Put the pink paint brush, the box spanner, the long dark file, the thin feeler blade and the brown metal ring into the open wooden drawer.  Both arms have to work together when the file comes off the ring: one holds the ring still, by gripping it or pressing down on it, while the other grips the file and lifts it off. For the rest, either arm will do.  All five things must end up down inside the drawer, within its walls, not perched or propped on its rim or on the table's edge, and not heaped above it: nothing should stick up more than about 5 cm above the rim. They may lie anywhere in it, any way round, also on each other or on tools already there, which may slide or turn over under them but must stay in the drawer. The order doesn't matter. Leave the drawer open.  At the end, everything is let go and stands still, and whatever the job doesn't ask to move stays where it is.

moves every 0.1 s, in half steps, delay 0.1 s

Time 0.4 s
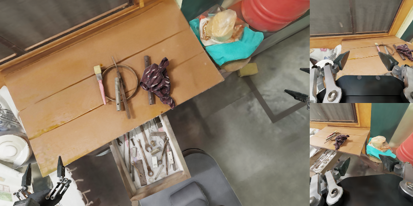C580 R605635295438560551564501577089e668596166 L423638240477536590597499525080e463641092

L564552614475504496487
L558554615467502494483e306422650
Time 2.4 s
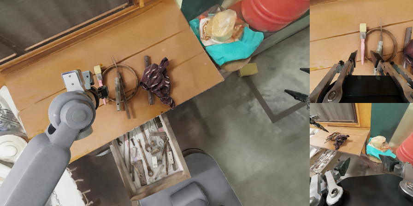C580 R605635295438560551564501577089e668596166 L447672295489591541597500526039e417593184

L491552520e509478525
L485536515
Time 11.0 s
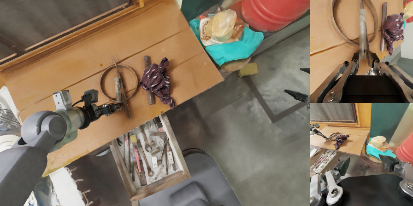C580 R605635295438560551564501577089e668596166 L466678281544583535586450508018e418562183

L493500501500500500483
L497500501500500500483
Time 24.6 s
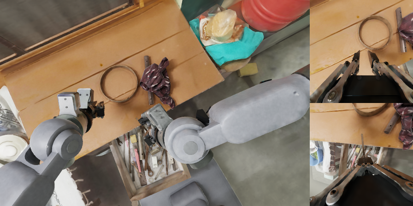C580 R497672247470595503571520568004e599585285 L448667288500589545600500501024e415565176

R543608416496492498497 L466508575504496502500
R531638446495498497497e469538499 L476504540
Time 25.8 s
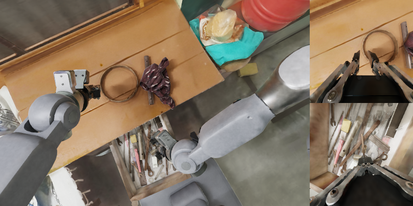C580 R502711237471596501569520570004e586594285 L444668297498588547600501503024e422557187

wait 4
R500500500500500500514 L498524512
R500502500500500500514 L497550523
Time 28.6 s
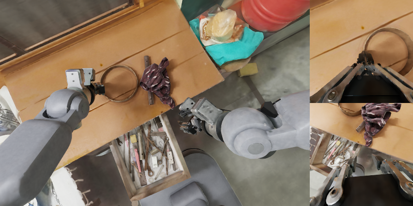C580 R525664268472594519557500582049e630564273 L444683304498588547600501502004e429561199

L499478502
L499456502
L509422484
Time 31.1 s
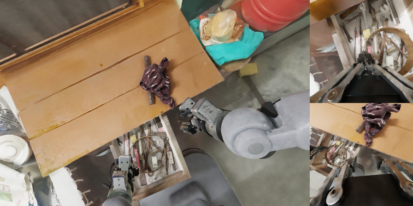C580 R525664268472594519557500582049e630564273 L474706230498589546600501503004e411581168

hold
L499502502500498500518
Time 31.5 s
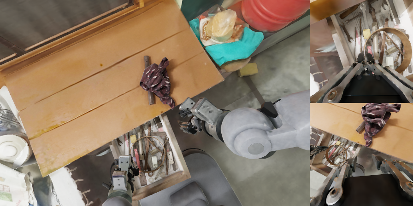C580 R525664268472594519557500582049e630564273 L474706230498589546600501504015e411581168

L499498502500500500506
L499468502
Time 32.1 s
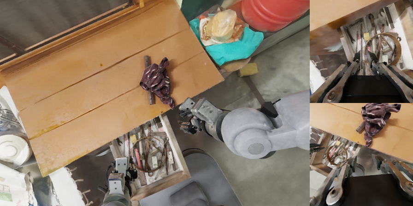C580 R525664268472594519557500582049e630564273 L473690229497589545600501504021e409572156

L462360500
L424380498494498499521
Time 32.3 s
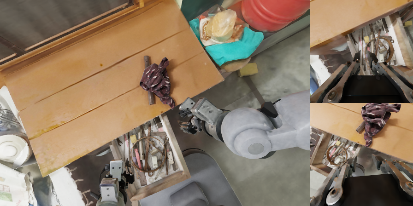C580 R525664268472594519557500582049e630564273 L469677228498590544600500504021e410568142

L400404492484496500521
L394436502487492502524
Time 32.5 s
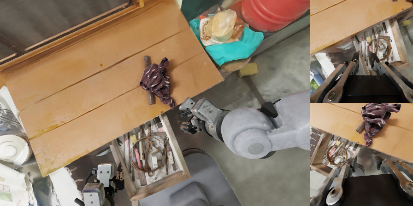C580 R525664268472594519557500582049e630564273 L461668225499593537600500504037e411565130

L413460505493494501514
L453484499496496500508
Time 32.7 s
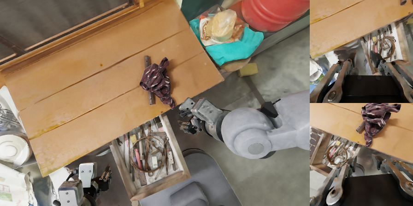C580 R525664268472594519557500582049e630564273 L453664225498594534600500505048e413564125

L477494501e504484497
hold
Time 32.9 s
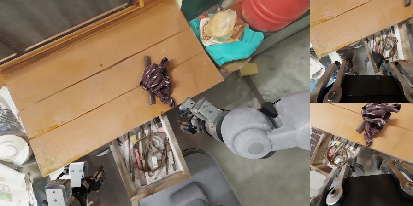C580 R525664268472594519557500582049e630564273 L450663225497594534600501507050e413562123

hold
hold
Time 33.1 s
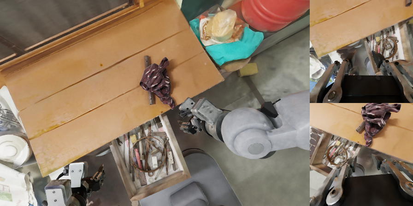C580 R525664268472594519557500582049e630564273 L450663225497594534600501507050e413562124

hold
hold
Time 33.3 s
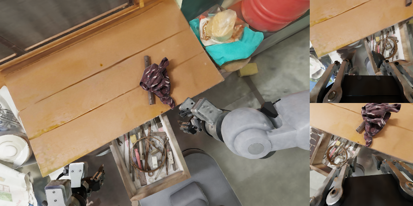C580 R525664268472594519557500582049e630564273 L450663225497594534600501507050e413562124

hold
hold
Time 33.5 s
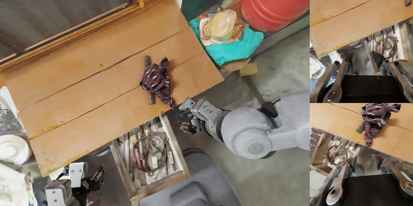C580 R525664268472594519557500582049e630564273 L450663225497594534600501507050e413562124

hold
hold
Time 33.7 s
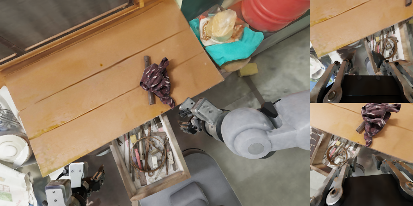C580 R525664268472594519557500582049e630564273 L450663225497594534600501507050e413562124

hold
hold
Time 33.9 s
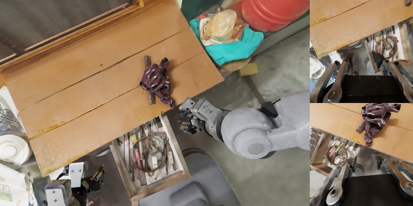C580 R525664268472594519557500582049e630564273 L450663225497594534600501507050e413562124

hold
hold
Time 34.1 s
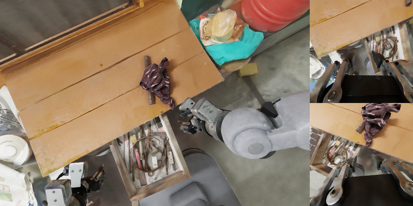C580 R525664268472594519557500582049e630564273 L450663225497594534600501507050e413562124

hold
hold
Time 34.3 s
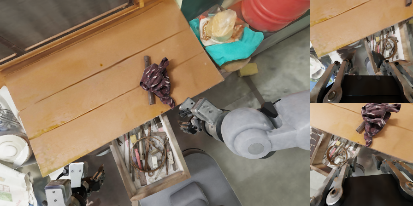C580 R525664268472594519557500582049e630564273 L450663225497594534600501507050e413562124

done
